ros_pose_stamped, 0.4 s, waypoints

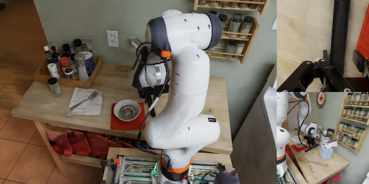R 412 116 26, 0 0 -100, -24 97 0, 49. Camera -449 115 964, 70 5 -71, 8 -100 0
pose: {position: {x: 0.4117, y: 0.1157, z: 0.0259}, orientation: {x: -0.119, y: 0.993, z: 0.002, w: 0.001}}
gripper: {position: 0.0491}

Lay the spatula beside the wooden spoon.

pose: {position: {x: 0.4188, y: 0.1154, z: 0.0155}, orientation: {x: -0.117, y: 0.993, z: 0.002, w: 0.002}}
gripper: {position: 0.0485}
